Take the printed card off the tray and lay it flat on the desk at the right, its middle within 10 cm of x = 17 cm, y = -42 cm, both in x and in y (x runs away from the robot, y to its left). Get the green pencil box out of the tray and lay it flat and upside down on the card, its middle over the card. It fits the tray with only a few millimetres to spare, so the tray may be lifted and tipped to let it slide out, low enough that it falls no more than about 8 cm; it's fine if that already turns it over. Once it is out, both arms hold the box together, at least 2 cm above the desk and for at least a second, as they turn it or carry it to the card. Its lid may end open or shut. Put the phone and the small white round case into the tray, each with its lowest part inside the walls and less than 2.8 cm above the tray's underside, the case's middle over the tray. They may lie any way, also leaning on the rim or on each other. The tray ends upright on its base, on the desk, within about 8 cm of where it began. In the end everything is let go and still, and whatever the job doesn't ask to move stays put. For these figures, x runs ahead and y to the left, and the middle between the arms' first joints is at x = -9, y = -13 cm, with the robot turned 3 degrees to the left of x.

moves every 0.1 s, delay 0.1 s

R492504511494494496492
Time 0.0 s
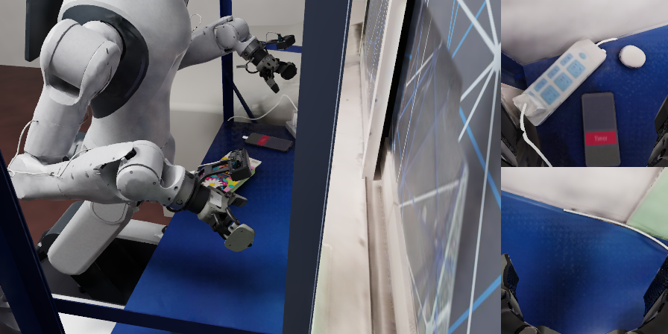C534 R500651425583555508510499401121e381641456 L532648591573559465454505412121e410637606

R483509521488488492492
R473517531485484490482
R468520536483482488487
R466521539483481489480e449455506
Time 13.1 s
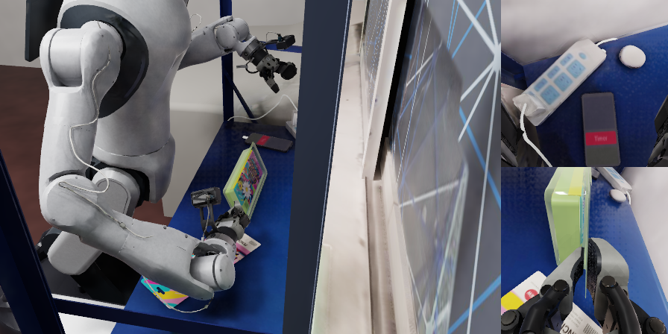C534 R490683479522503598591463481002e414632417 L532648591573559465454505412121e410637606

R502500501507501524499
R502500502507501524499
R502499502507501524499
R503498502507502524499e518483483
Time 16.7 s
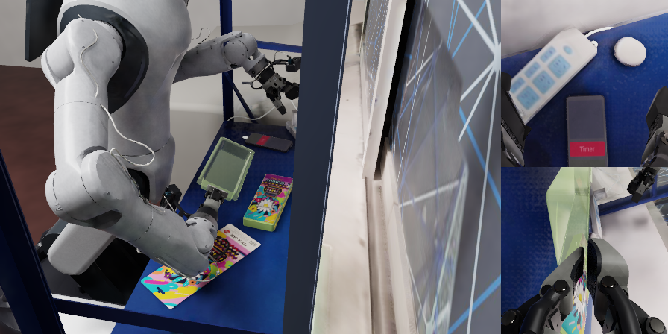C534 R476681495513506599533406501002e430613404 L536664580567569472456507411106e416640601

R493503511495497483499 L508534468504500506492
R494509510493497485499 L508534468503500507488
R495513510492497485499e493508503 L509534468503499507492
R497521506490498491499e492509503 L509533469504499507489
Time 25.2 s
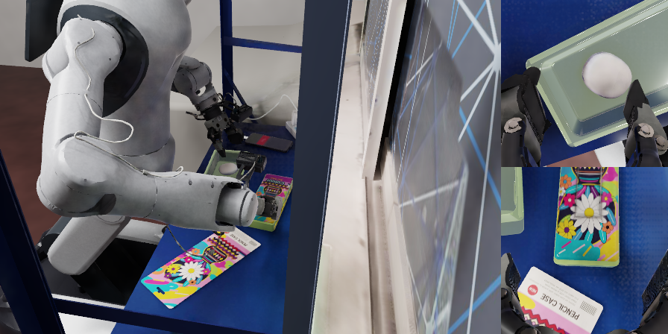C534 R503682481524557579596500471118e429604399 L488686556546585476445507417075e387621604

L536501557500491497513
L535504557500492498518
L534504556500493498512
L532510552501494498510
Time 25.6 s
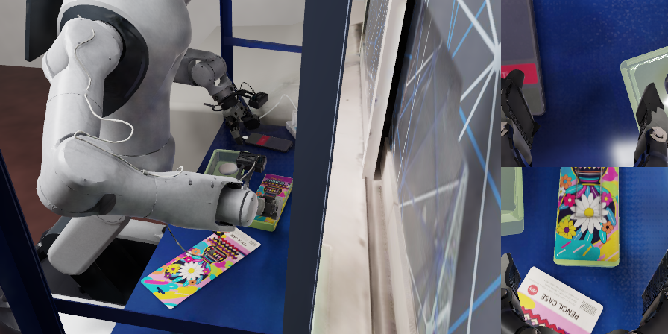C534 R503682481524557579596500471118e429604399 L500686575550584479453506412094e391624608

L528516547501496499505
L520518535
L516516526
L508509513
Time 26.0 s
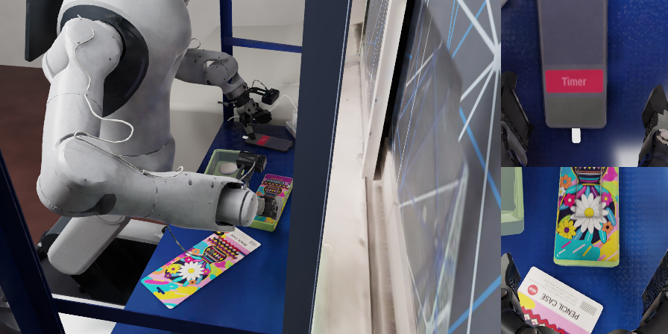C534 R503682481524557579596500471118e429604399 L510692591552583482457507410101e398627611

L503502505
hold
hold
L502507500
L504513500
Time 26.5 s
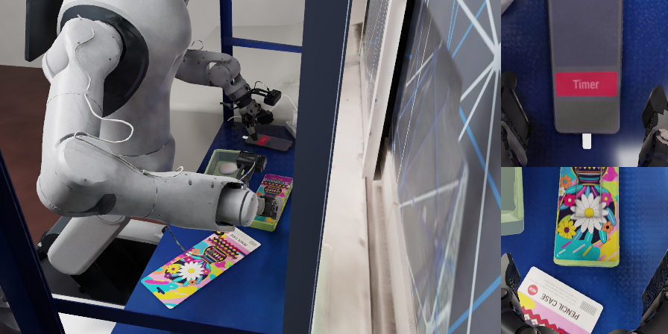C534 R503682481524557579596500471118e429604399 L512695593553583482458507410101e400629612

L502517500
L501517499
L500515499
L500511500
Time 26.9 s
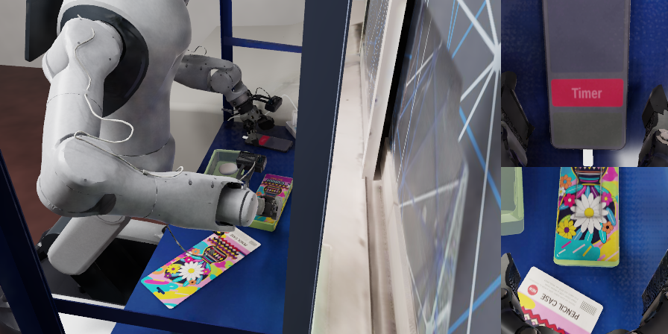C534 R503682481524557579596500471118e429604399 L513701593552583482457507410101e402630611

L500506500500499500461
L499502500500499500461
L500500499500500500473
L500500500500500500482
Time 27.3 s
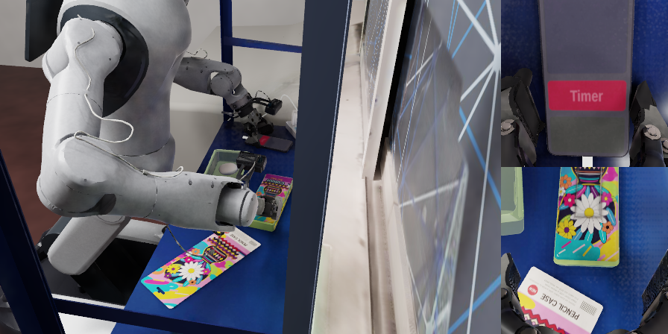C534 R503682481524557579596500471118e429604399 L513702593552583483458507410080e402630611

L500500500500500500482
L500500500500500500482
L500490500
L500479500
L499465496500503499490
L497457492500505499490
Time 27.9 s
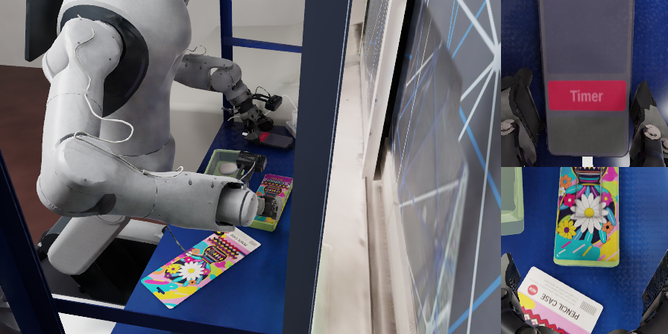C534 R503682481524557579596500471118e429604399 L512695592552584482457507410080e401629612

L491468481500511499490
L486482472500517499490
L478493461500523501490
L476496454500527500490
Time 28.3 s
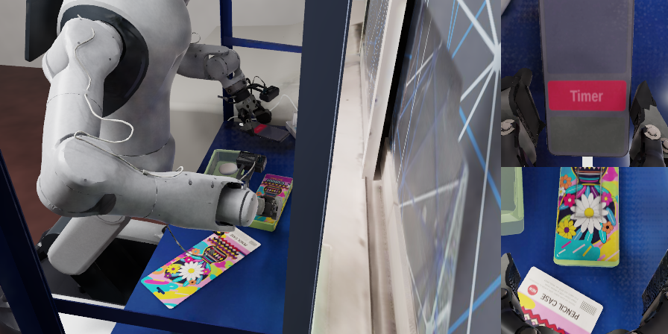C534 R503682481524557579596500471118e429604399 L506686581546584470437507423080e400625616

L474498451500528500490
L473498451500528500490
L475497450499528500490
L476496450499528499490
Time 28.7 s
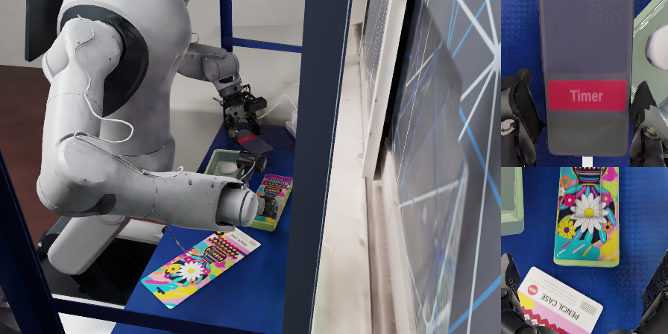C534 R503682481524557579596500471118e429604399 L494686561530584454411506454080e405624623

L476497451500529499490
L474497451500529500490e543506519
L476497453500527500490e549507517
L477499457501526499490
